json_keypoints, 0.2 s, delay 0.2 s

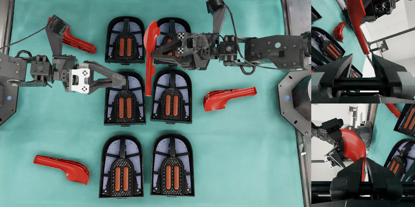R 59 -18 211, 8 96 -26, 14 -27 -95, 4. L -3 61 219, 0 -98 -18, -43 -16 89, 38. Camera -192 -10 791, 23 -1 -97, 1 -100 1
{"right": {"points": [49.0, -133.5, 242.0, 57.0, -14.8, 222.4, 60.4, -21.2, 199.5]}, "left": {"points": [-3.1, 179.1, 239.7, -15.5, 56.4, 244.3, 9.0, 65.5, 193.0]}}

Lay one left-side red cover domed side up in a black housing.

{"right": {"points": [35.0, -127.4, 231.6, 32.3, -7.3, 222.6, 32.2, -10.4, 202.9]}, "left": {"points": [-6.8, 173.8, 218.7, -7.3, 54.0, 249.7, -7.5, 53.7, 189.2]}}
